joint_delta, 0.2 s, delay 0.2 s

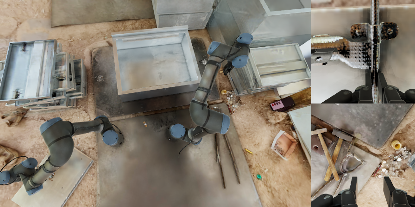R joints -115 -98 -59 -117 78 -60, 371 -669 481, -14 -17 -97, 57 -82 6, 35. L joints 30 -114 -97 -62 98 67, -216 841 87, -9 -12 -99, 79 -61 0, 11. Camera -109 -14 1374, 30 -9 -95, -11 -99 5

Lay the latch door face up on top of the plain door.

R500500500500500500499 L483476514493528480489
